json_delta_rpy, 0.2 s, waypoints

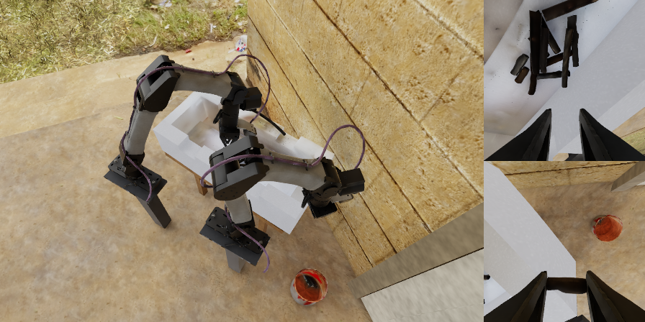R 177 -401 537, 17 -5 -98, -67 -74 -7, 39. L 254 -24 517, -29 -5 -96, -78 -57 26, 28. Camera -252 -374 1401, 45 26 -85, 50 -87 0

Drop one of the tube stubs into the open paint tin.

{"right": {"position": {"x": -12.5, "y": -40.2, "z": -10.0}, "rotation": {"roll": -3.9, "pitch": -0.4, "yaw": -1.0}, "grip": 0.42}, "left": {"position": {"x": -13.6, "y": -6.7, "z": -10.8}, "rotation": {"roll": 0.9, "pitch": 5.1, "yaw": -2.9}, "grip": 0.30}}
